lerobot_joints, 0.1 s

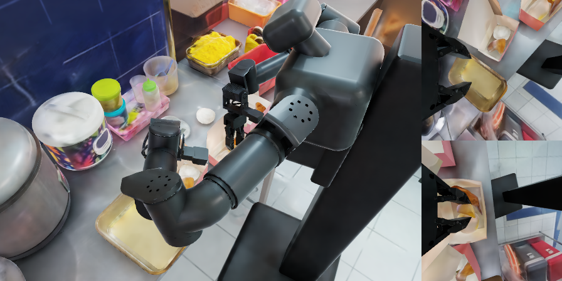R joints -24 -44 60 -109 39 -21 73, 222 -68 67, -18 27 -95, 32 92 21, 37. L joints -115 76 -137 -132 -27 0 -70, 327 306 207, 12 15 -98, -48 87 7, 67. Camera -77 706 1132, 30 -55 -78, -88 -47 0
{"right_j1.pos": -24.1, "right_j2.pos": -44.1, "right_j3.pos": 60.0, "right_j4.pos": -108.9, "right_j5.pos": 39.3, "right_j6.pos": -21.0, "right_j7.pos": 73.1, "right_grip.pos": 36, "left_j1.pos": -114.6, "left_j2.pos": 76.3, "left_j3.pos": -137.2, "left_j4.pos": -131.7, "left_j5.pos": -27.3, "left_j6.pos": 0.0, "left_j7.pos": -69.8, "left_grip.pos": 65}

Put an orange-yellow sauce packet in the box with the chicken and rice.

{"right_j1.pos": -24.1, "right_j2.pos": -44.0, "right_j3.pos": 60.0, "right_j4.pos": -108.9, "right_j5.pos": 39.3, "right_j6.pos": -20.9, "right_j7.pos": 73.0, "right_grip.pos": 50, "left_j1.pos": -114.6, "left_j2.pos": 76.3, "left_j3.pos": -137.2, "left_j4.pos": -131.7, "left_j5.pos": -27.3, "left_j6.pos": 0.0, "left_j7.pos": -69.8, "left_grip.pos": 65}
